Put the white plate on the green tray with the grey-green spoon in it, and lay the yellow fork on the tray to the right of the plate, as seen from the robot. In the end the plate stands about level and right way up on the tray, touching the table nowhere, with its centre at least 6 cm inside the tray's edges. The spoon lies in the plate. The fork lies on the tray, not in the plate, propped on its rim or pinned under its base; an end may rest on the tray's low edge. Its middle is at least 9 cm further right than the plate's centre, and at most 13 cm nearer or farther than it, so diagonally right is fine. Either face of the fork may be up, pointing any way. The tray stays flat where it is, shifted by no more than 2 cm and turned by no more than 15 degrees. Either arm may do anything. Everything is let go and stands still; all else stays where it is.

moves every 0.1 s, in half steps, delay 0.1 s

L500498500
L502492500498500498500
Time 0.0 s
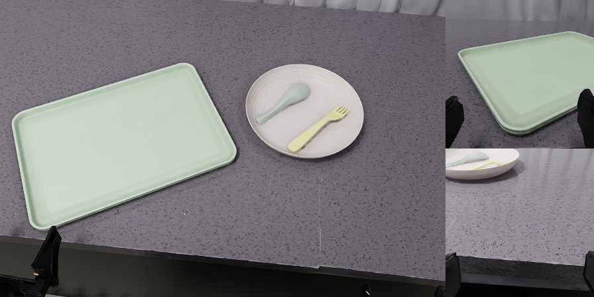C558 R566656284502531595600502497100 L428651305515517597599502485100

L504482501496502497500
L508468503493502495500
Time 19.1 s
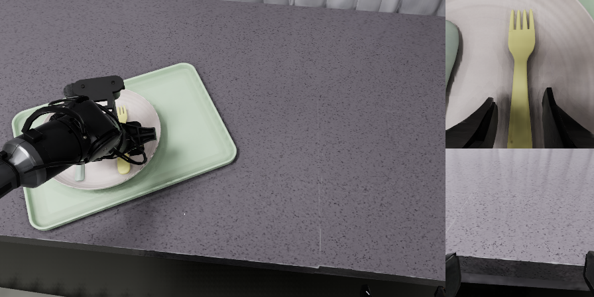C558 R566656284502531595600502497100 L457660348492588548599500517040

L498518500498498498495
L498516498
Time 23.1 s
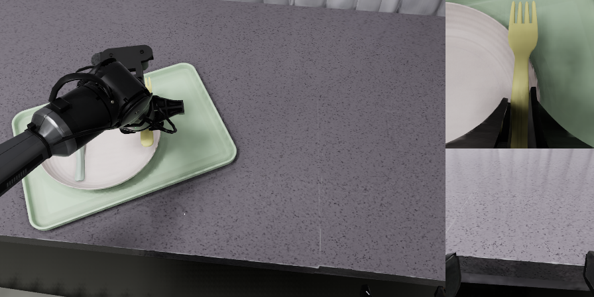C558 R566656284502531595600502497100 L470651356495588548599498513017

L553506517498508502500
L550504516498508500500
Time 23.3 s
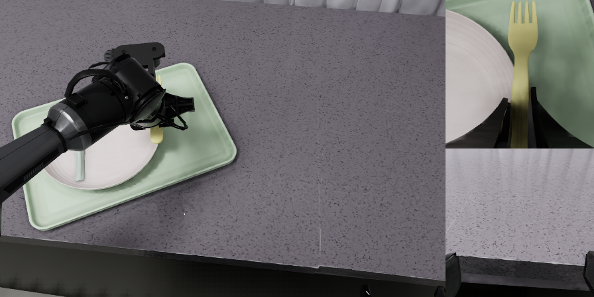C558 R566656284502531595600502497100 L474651357496588547599499511017

L548504516500508500500
L550512516500508500500
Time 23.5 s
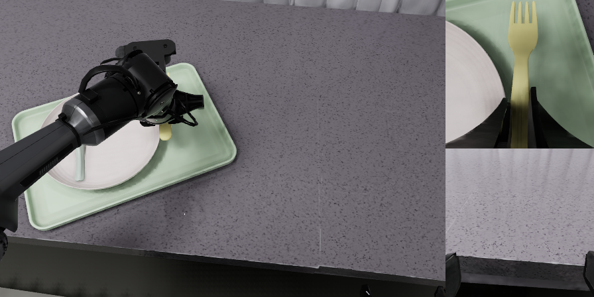C558 R566656284502531595600502497100 L477652359496588547600499510017

L553520517500508500500
L540516511
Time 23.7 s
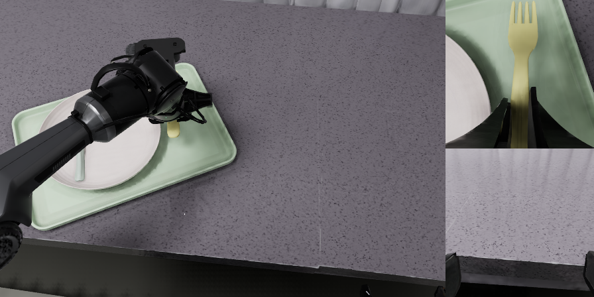C558 R566656284502531595600502497100 L481653361497588547600499508017

L527522505
L516526500
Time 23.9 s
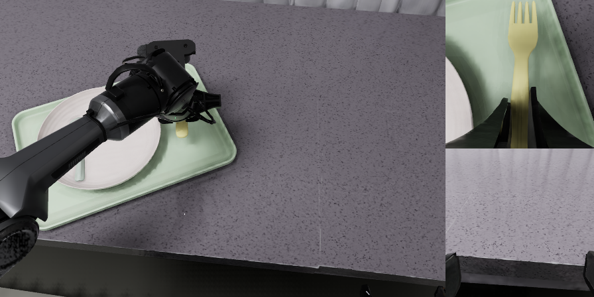C558 R566656284502531595600502497100 L484655362497588547600499507017

L514526500
L514526502
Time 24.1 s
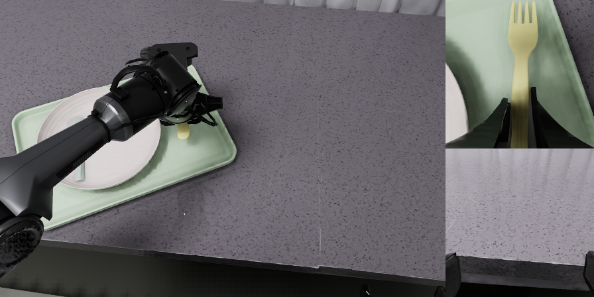C558 R566656284502531595600502497100 L484657362497589546600500507017

L514522502
L512514500
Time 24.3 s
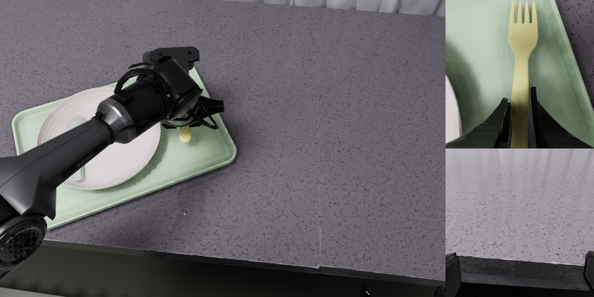C558 R566656284502531595600502497100 L485660362498589546600499507017

L510512501
L508512501
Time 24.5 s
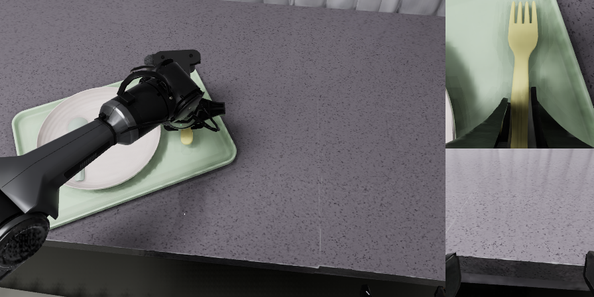C558 R566656284502531595600502497100 L485661362498589545600499507017

L506514501
L506516501
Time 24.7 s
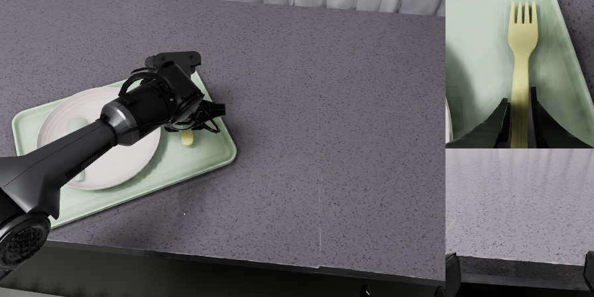C558 R566656284502531595600502497100 L485662362498589545600499507017

L506510499
L506504499
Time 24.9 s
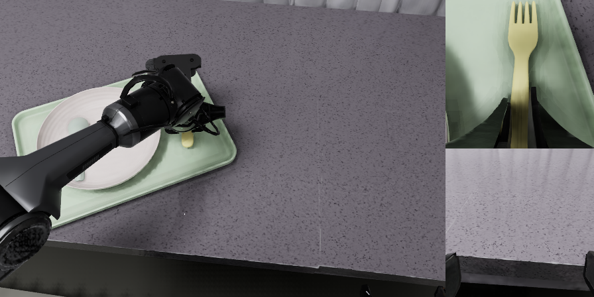C558 R566656284502531595600502497100 L485664362498589545600499507017

L506498499504502499514
L506498499504502499512
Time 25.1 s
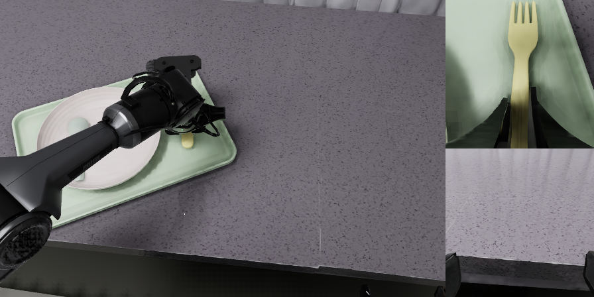C558 R566656284502531595600502497100 L485664362498589545600499507019

L506498499504502499507
L506498499
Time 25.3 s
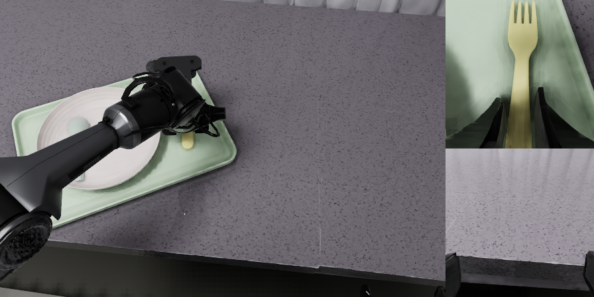C558 R566656284502531595600502497100 L485664362498589546600499507028

L504496499
L502496500
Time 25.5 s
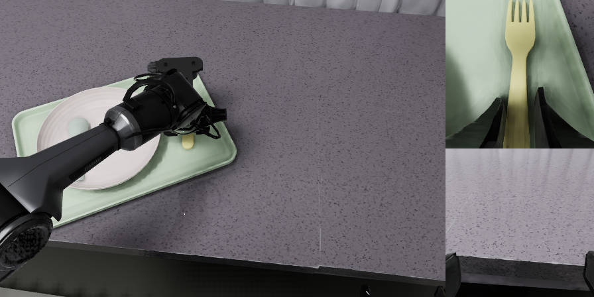C558 R566656284502531595600502497100 L486664362498589546600499506028

L500496500
L500496500
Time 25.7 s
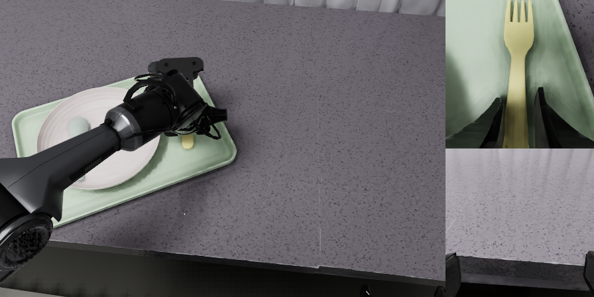C558 R566656284502531595600502497100 L486664362498588547600499506028

L500496500
L500496500
L500496500
L500496500
L500496500
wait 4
L498472498
L498446496
L488418483500500500515
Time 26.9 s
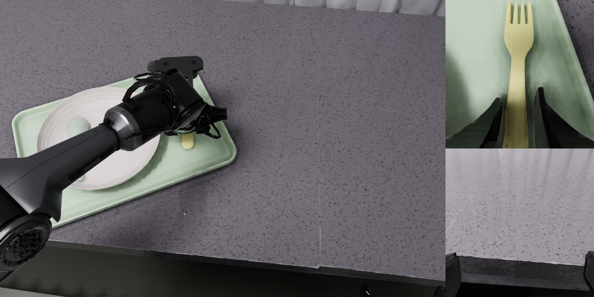C558 R566656284502531595600502497100 L486663362498588547600499506028

L480400468498500500515
L476406457498502500525
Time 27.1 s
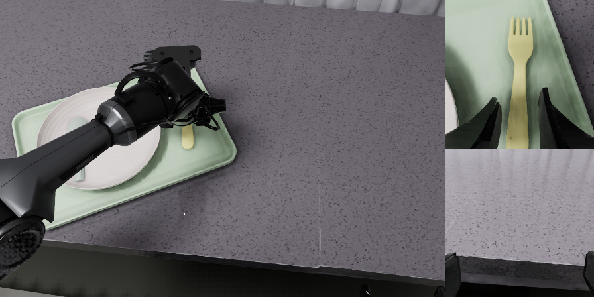C558 R566656284502531595600502497100 L485655362498588548600499506039

L476418453496502501518
L484452466496502501509
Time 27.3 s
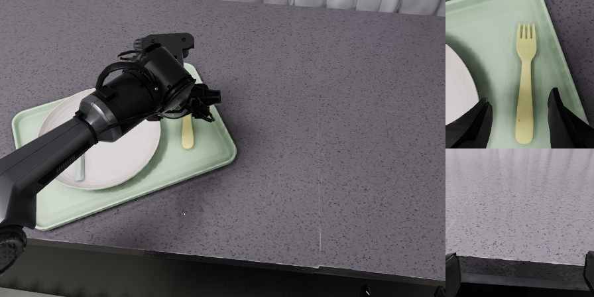C558 R566656284502531595600502497100 L483647359498587549600499506055

L493482481
L501500492
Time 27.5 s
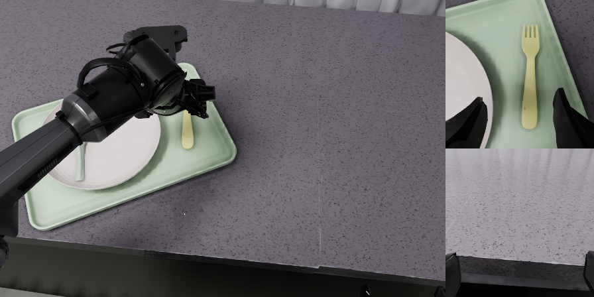C558 R566656284502531595600502497100 L481642356499587549600498506059

L503508496
L504508498
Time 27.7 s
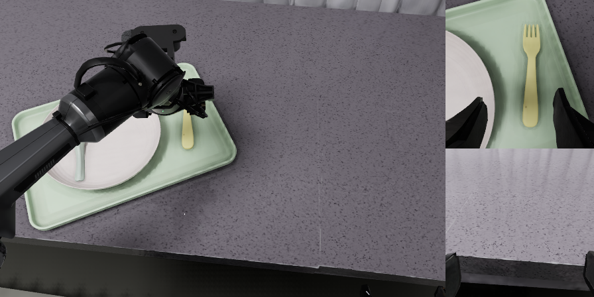C558 R566656284502531595600502497100 L481641356499587549600498506059

L504508498
L504508498
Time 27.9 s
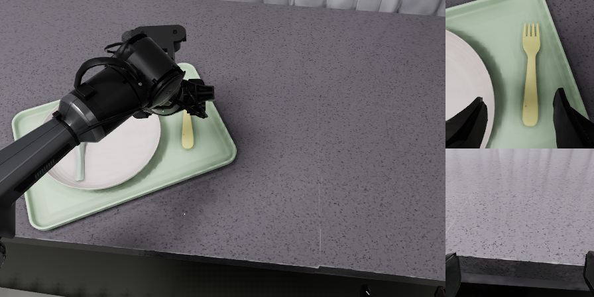C558 R566656284502531595600502497100 L481641356499587548600498505059

L502508500
L502508500
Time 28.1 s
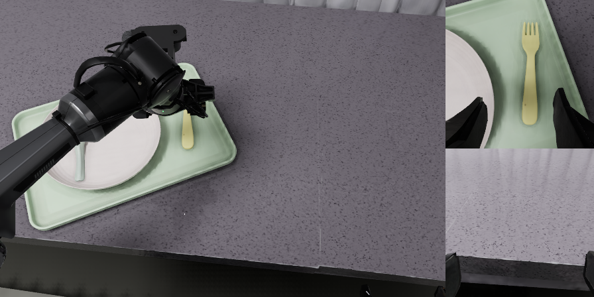C558 R566656284502531595600502497100 L482641355499588548600498505059

L502506502
L500506502
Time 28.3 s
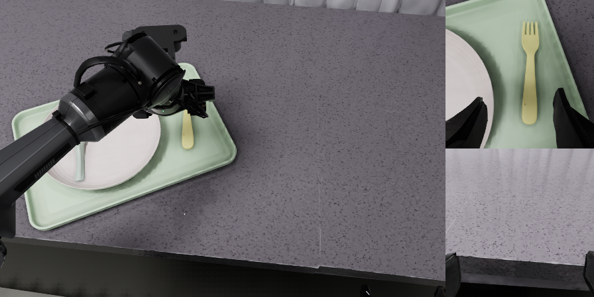C558 R566656284502531595600502497100 L482641355499588548600498505059

L500504500
hold
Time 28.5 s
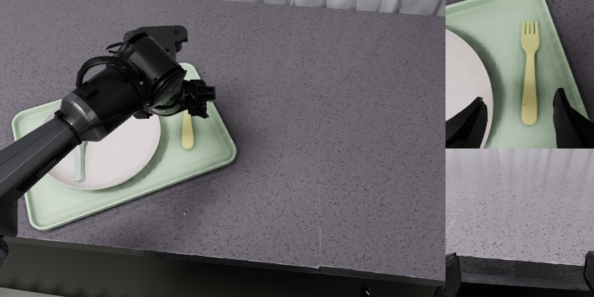C558 R566656284502531595600502497100 L482642356499588547600499505059

hold
hold
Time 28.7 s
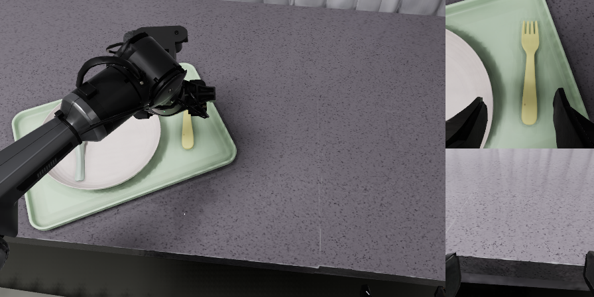C558 R566656284502531595600502497100 L482642356499588547600499505059

hold
hold
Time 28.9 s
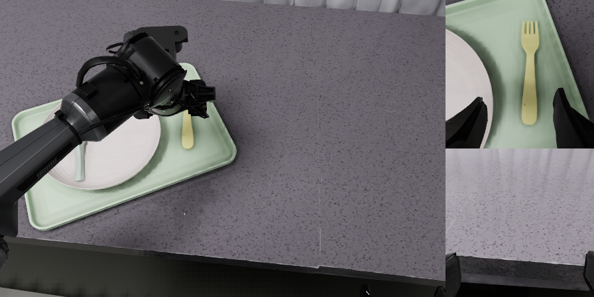C558 R566656284502531595600502497100 L482642356499588547600499505059

hold
hold
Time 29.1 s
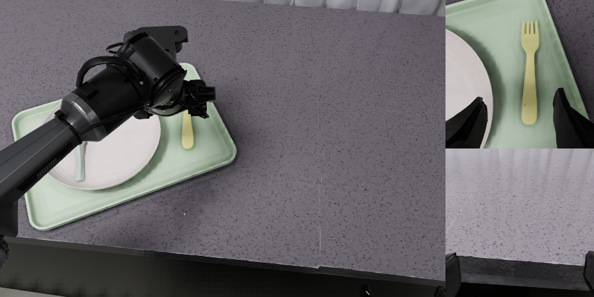C558 R566656284502531595600502497100 L482642356499588547600499505059

hold
hold
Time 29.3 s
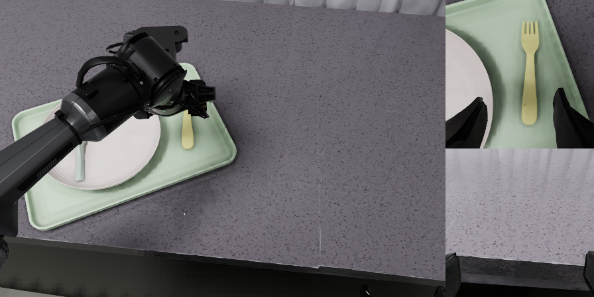C558 R566656284502531595600502497100 L482642356499588547600499505059

hold
hold
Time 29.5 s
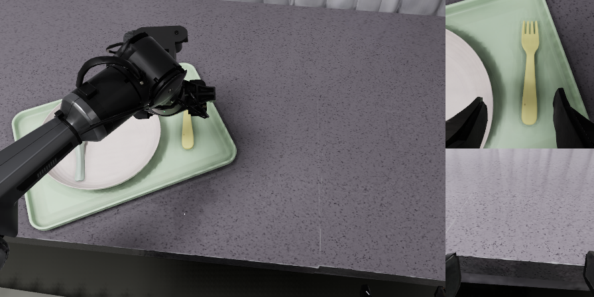C558 R566656284502531595600502497100 L482642356499588547600499505059

hold
hold
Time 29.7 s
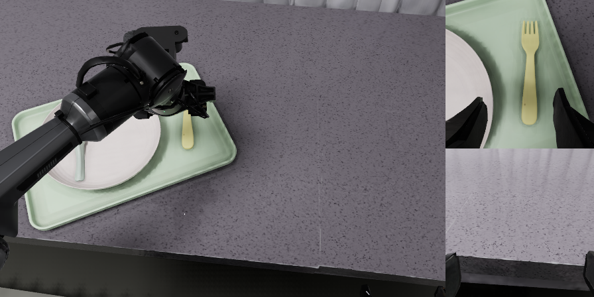C558 R566656284502531595600502497100 L482642356499588547600499505059

done
